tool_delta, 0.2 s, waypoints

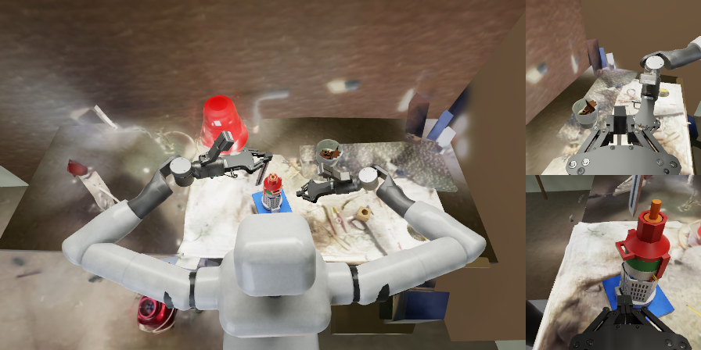R 126 945 488, -91 42 1, 1 0 100, 0. L 1 738 514, 95 13 30, 30 3 -95, 15. Camera 1135, -1 86 52, 100 1 0

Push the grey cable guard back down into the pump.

R500500500 L501513509501506499485
